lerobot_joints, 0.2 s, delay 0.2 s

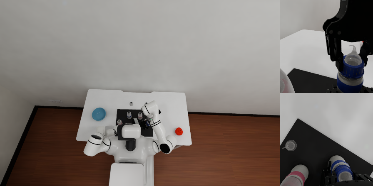R joints 122 98 -57 94 49 20 33, 276 -147 114, 0 -1 -100, -83 -56 0, 38. L joints -29 -125 158 46 -17 19 -13, 274 -143 45, 33 -82 -47, -93 -37 1, 48. Camera -120 -47 1480, 47 0 -88, 1 -100 1
{"right_j1.pos": 122.1, "right_j2.pos": 98.3, "right_j3.pos": -56.5, "right_j4.pos": 94.5, "right_j5.pos": 48.7, "right_j6.pos": 20.2, "right_j7.pos": 32.7, "right_grip.pos": 61, "left_j1.pos": -29.4, "left_j2.pos": -125.3, "left_j3.pos": 158.3, "left_j4.pos": 45.6, "left_j5.pos": -16.9, "left_j6.pos": 18.7, "left_j7.pos": -13.3, "left_grip.pos": 77}

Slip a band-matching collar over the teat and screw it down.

{"right_j1.pos": 123.9, "right_j2.pos": 102.2, "right_j3.pos": -62.1, "right_j4.pos": 94.1, "right_j5.pos": 62.6, "right_j6.pos": 26.5, "right_j7.pos": 69.9, "right_grip.pos": 0, "left_j1.pos": -29.4, "left_j2.pos": -125.3, "left_j3.pos": 158.3, "left_j4.pos": 45.6, "left_j5.pos": -16.9, "left_j6.pos": 18.7, "left_j7.pos": -13.3, "left_grip.pos": 7}
